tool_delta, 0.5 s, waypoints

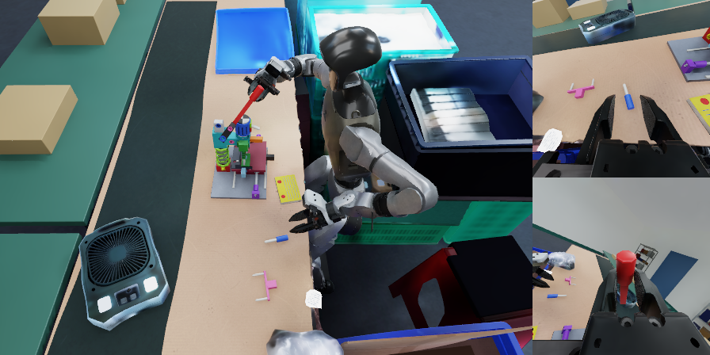R -30 623 764, -29 -23 -93, -79 -49 37, 20. L 75 862 508, -87 49 -8, 0 16 99, 34. Camera 948, 0 79 61, 100 0 0

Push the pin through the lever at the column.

R500500500500500500480 L476508504507497484501
